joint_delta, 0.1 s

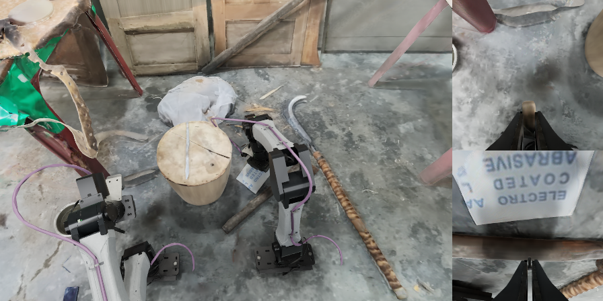R joints 11 111 83 -74 12 -31, 309 -204 91, -16 -24 -96, 69 -72 6, 3. L joints 18 43 58 -80 2 8, 145 271 225, 42 10 -90, 18 -98 -2, 9. Camera -127 -43 968, 52 -1 -85, -6 -100 -2

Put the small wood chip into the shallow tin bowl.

R511422527439454574497 L636494442582551632491
